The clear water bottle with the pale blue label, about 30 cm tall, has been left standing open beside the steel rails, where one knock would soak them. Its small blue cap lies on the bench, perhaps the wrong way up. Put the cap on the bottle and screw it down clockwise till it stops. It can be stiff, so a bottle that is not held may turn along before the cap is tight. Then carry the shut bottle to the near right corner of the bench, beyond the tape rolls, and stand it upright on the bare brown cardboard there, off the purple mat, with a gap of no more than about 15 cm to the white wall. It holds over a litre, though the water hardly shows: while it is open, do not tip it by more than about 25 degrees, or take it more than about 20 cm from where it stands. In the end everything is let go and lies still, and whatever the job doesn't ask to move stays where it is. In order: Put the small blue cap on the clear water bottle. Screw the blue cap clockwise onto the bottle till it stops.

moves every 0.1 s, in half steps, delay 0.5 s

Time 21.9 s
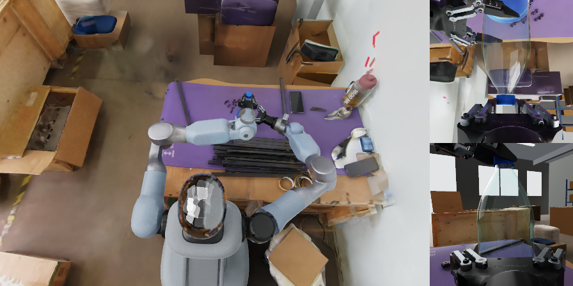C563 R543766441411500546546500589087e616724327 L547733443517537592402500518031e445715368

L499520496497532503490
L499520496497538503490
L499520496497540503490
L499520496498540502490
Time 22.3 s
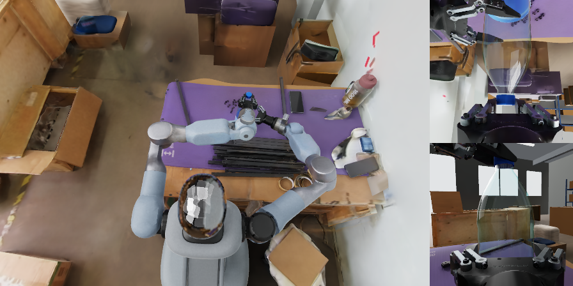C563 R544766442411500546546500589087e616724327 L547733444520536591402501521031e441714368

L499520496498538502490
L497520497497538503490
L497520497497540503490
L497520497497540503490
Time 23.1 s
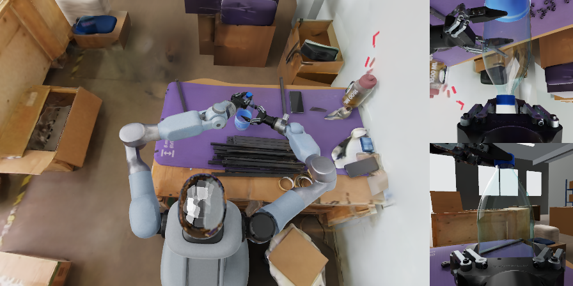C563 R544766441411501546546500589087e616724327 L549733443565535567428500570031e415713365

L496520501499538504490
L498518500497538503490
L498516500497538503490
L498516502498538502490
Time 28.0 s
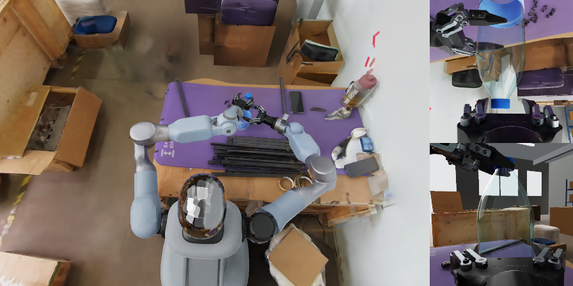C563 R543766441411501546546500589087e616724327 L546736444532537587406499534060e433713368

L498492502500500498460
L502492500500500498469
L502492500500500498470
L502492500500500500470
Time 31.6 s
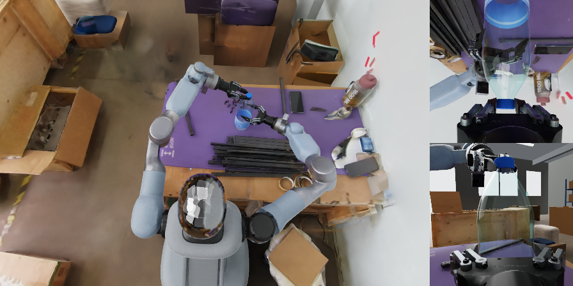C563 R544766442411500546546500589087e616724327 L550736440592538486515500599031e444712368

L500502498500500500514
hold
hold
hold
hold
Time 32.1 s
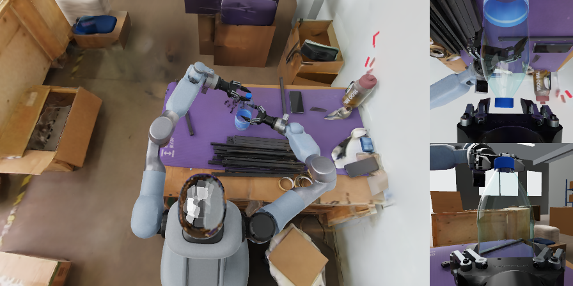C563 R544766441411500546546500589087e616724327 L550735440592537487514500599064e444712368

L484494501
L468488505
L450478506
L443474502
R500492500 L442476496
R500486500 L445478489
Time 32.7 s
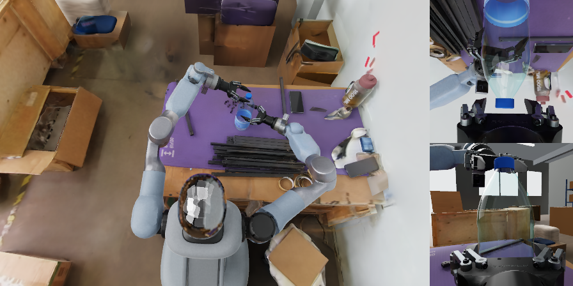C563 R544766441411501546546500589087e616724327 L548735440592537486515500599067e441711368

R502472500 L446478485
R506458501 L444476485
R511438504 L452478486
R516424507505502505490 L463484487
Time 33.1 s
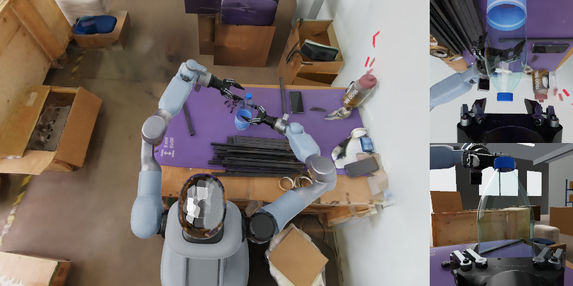C563 R544766442411501546546500589087e616724326 L538731441592537487514500599067e434709367

R512434508507502505490 L479492490
R508442507505500503490 L493498495
R505444505
R508442507507500505490
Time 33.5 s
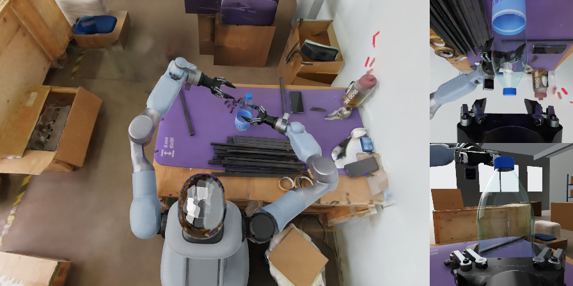C563 R545763441411504546546502589087e617722325 L526726438592537487514500599067e423706365

R510448508507502505490
R508456507505502505490
R508454507505502505490
R506454507505502505490
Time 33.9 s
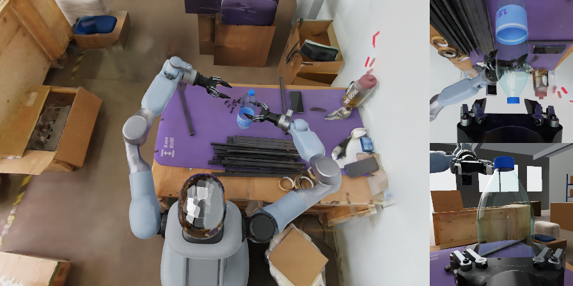C563 R546757441411504545545502589087e618720323 L524725438592537487514500599067e420705365

R503452505505500505490
R506450507507500505490
R506456507507502503490
R506460509505504503490
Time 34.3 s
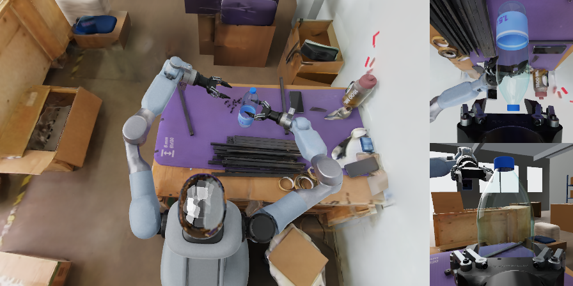C563 R548755441411504545546502589087e619719322 L524725438592537487514500599067e420705365

R504466507505502505490
R501472504505500505490
R501472506505500505490
R502470508505502503490
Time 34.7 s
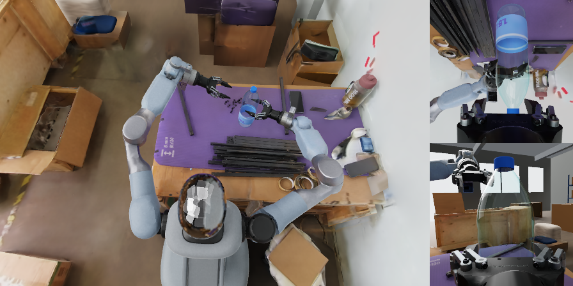C563 R548752441411503545545502589087e619718322 L524725437592537487514500599067e420705365

R501476506
R500486502
R500494500
hold
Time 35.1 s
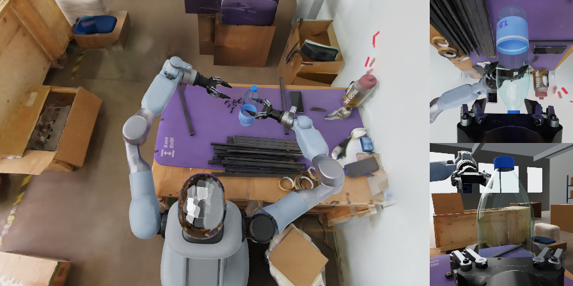C563 R548751441411503545545502589087e619718322 L524725437592537487514500599067e420705365

hold
hold
hold
R513492495500504500490
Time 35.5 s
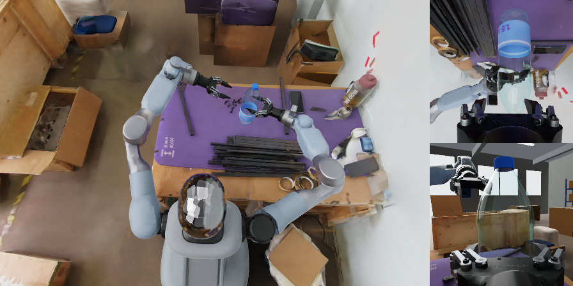C563 R548748442411502546546501589087e620717321 L524725437592537487514500599067e420705365

R527486490500506500490
R542484485500510500490
R549486481500514498490
R554488476500514498490
R558486473500516500490
R558494473498516500490
R557498471498516498490
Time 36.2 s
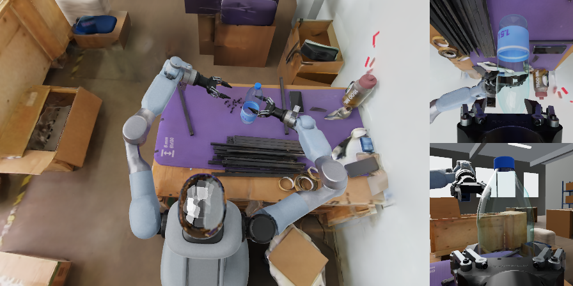C563 R555744440414501551551500586087e623716314 L524725437592537487514500599067e420705365

R557502471500516498490
R561500471500516500490
R561506471500516498490
R561508471500516498490
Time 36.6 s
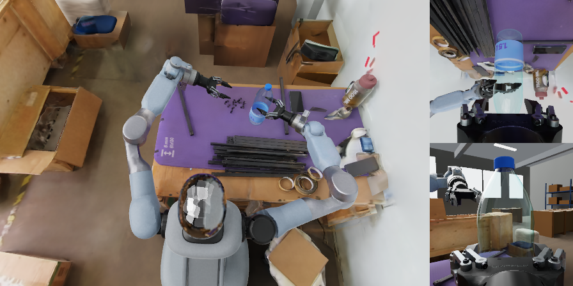C563 R566741435420500560560500580087e627716303 L524725437592537487514500599067e420705365

R557506470498516500490
R555504470498516500490
R555504470500516498490
R557500470502518498490
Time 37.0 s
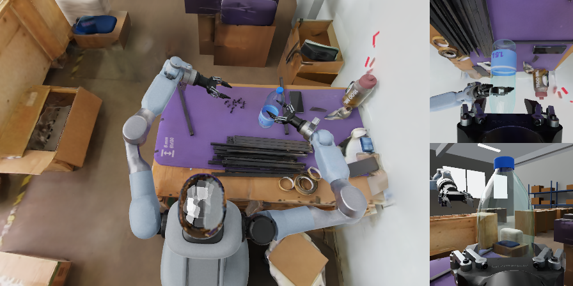C563 R581741429428501570570499572087e631719288 L524725437592537487514500599067e420705365

R559498469502518500490
R555500470500516500490
R553502470500516498490
R555500468500516498490
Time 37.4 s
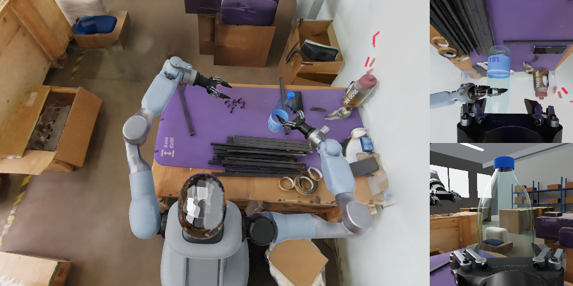C563 R592742423436501577577500564087e632722277 L524725437592537487514500599067e420705365

R556498466500516498490
R556500468500516498490
R555498468502516498490
R553500468502516498490
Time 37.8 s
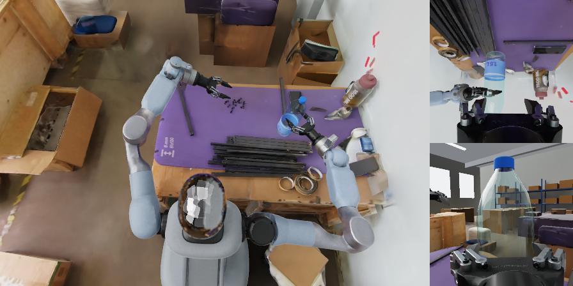C563 R605742417447501585585500553087e631727265 L524725437592537487514500599067e420705365

R554500466500516500490
R554502466500516498490
R554504466500516498490
R552506466500516498490
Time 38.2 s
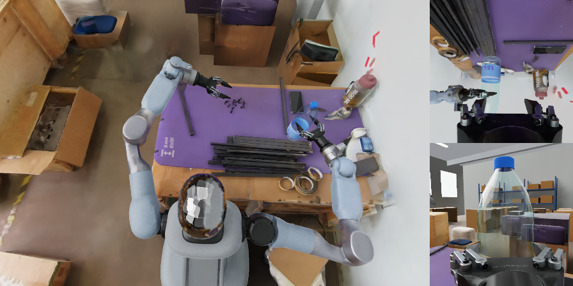C563 R619741409459501591591499541087e628731253 L524725437592537487514500599067e420705365

R552506464500516498490
R553504462498518498490
R555504462498518498490e478522464
R553504462500516498490e479522468
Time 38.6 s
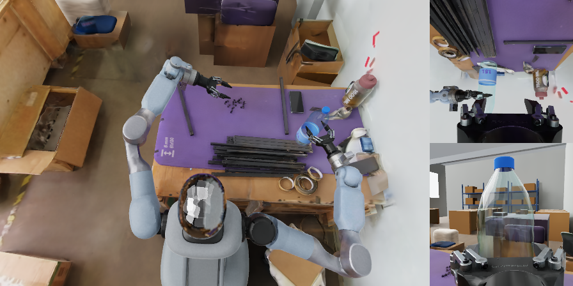C563 R631741402470501595595499530087e625735244 L524725437592537487514500599067e420705365

R552502464502516498490
R550502465499516496490
R549500463500516498490
R551502463500516498490
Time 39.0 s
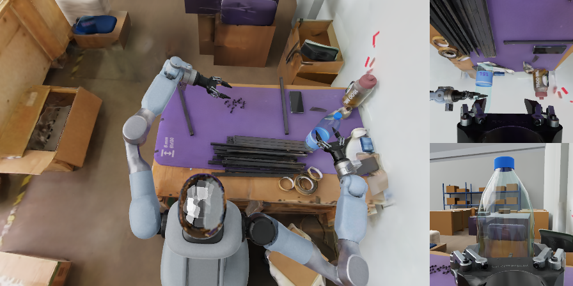C563 R643741394483501598598499517087e621738236 L524725437592537487514500599067e420705365

R553506460498518498490
R553506460497518497490
R551504461499516496490
R547502463500516498490
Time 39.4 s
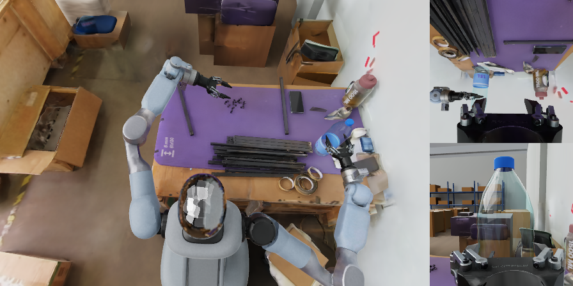C563 R655741386495500600600499505087e616741230 L524725437592537487514500599067e420705365

R553502460498516498490
R554504456497518497490
R552504458497516497490
R552504458500516498490
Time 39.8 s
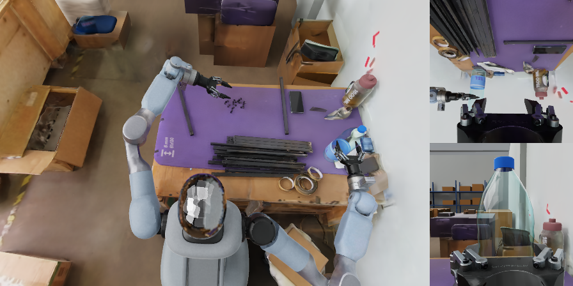C563 R665741378505501600600498495087e613742226 L524725437592537487514500599067e420705365

R551502459500516498490
R554502454497518497490
R556500453497518497490
R554504454497518497490
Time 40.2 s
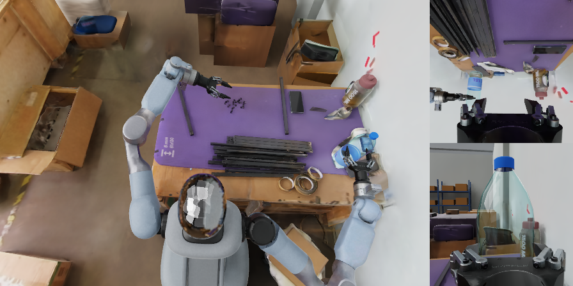C563 R676741369518501598598498482087e609743222 L524725437592537487514500599067e420705365

R552508456497516497490
R548510457498516498490e488510492
R545512462500512498490e491512496
R541514463499508496490
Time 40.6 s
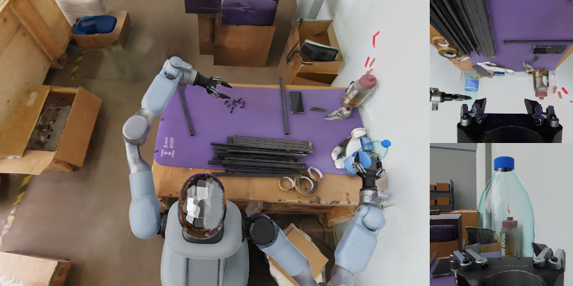C563 R687741360529500596596498471087e606744218 L524725437592537487514500599067e420705365

R535522470
R529530473
R526534476
R526536478
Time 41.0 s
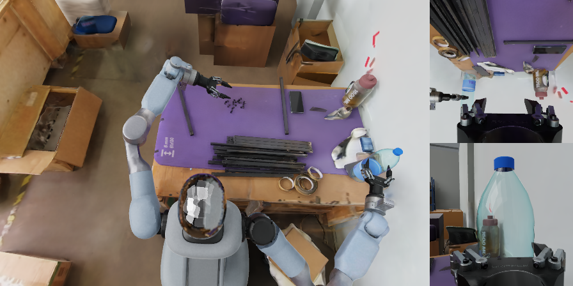C563 R698742350540500592592498460087e604746216 L524725437592537487514500599067e420705365

R524540480
R521542483
R512538491
R507534496
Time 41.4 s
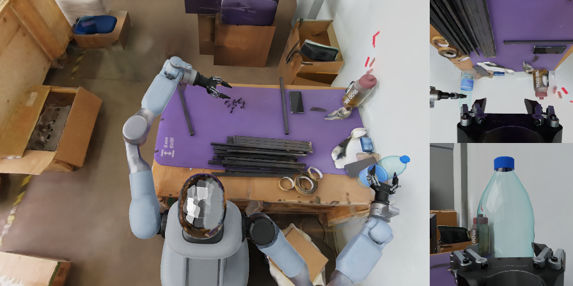C563 R703746345541500591591498459087e603747216 L524725437592537487514500599067e420705365

R500522502
R497520505
R495520507
R495522507
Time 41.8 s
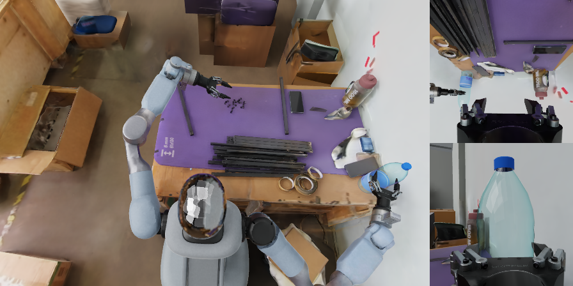C563 R708754340542500591591498458087e604748217 L524725437592537487514500599067e420705365

R497520507
R495516507
R495514507
R495512507
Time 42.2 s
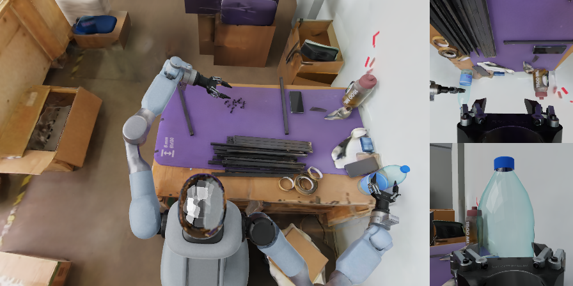C563 R708758340542500591591498458087e604749218 L524725437592537487514500599067e420705365

R497512505
R495510505
R495508507
R495508507
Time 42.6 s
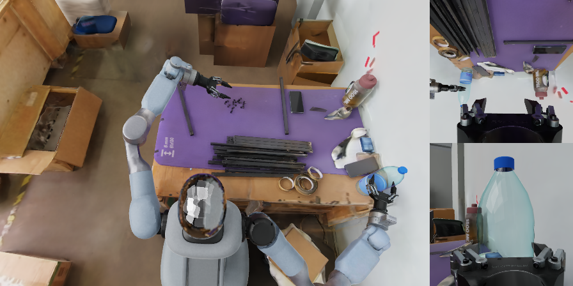C563 R708761340542500591591498458087e604750218 L524725437592537487514500599067e420705365

R495508507
R495508507
R495508505
R497508503
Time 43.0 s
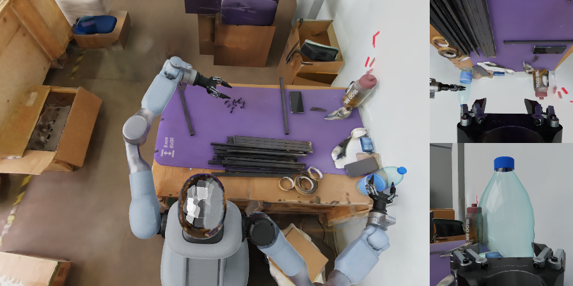C563 R708761340542499591591498458087e604750218 L524725437592537487514500599067e420705365

R497508503
R497506503
R498506500
R498506500
R498506500
R498506500
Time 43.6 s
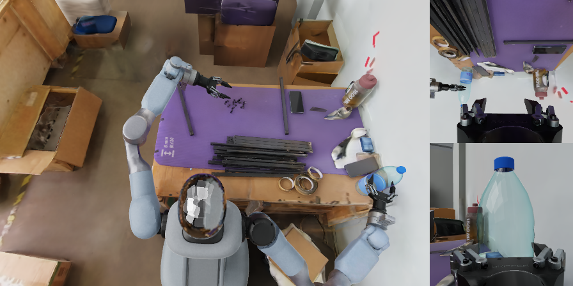C563 R708761340541500591591496459087e604750218 L524725437592537487514500599067e420705365

R498504500
R498504500
R498504500
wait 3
R500502500500502502517
R500502500500502502517
R500502500500500500515
R505500495500502500506
R507500494
R505500497
R503500497
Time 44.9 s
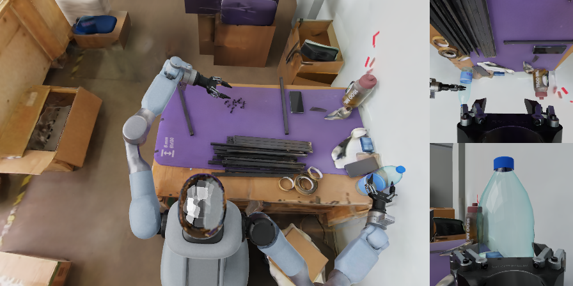C563 R707761341541500591591497459100e604750218 L524725437592537487514500599067e420705365

R495498485
R490498471
R481498459
R474496454
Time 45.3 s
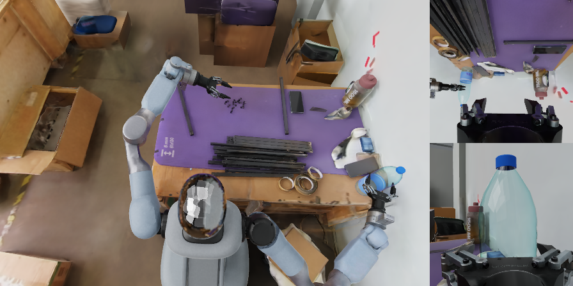C563 R707761341541500591591497459103e603750218 L524725437592537487514500599067e420705365

R473494449
R474494452
R482496471
R485496479
